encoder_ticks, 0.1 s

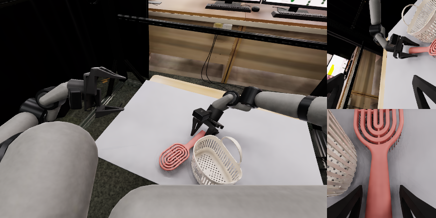R joints -46 37 -63 -74 10 -22 -79, 420 -71 29, -48 50 -72, 78 62 -9, 48. L joints 5 66 4 -108 36 -67 -71, 416 186 254, 4 -99 -15, -48 11 -87, 89. Torso joints 507. Base. Camera 62 62 559, 69 0 -72, 0 -100 0
1529,2469,1330,1207,2162,1795,1148,48,2099,2799,2095,822,2459,1280,1241,89,507,0,0,2048

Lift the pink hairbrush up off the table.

1530,2469,1329,1205,2161,1797,1149,46,2099,2799,2095,822,2459,1280,1241,89,507,0,0,2048
